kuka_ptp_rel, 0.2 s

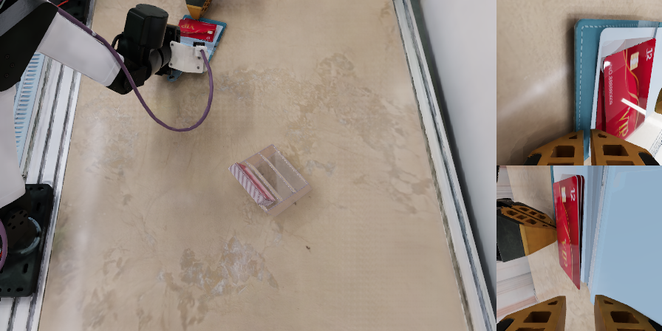R joints 55 117 52 32 -17 79, 243 126 33, 22 81 -54, -15 -51 -84, 17. L joints 4 118 67 -57 39 26, 287 221 13, -19 -65 -74, -21 -70 68, 0. Camera 382 -537 753, 2 44 -90, 100 -3 1

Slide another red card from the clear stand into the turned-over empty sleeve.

R: PTP_REL {A1 0.06, A2 0.36, A3 -0.02, A4 0.40, A5 0.05, A6 0.03}
R: GRIP(17.0)
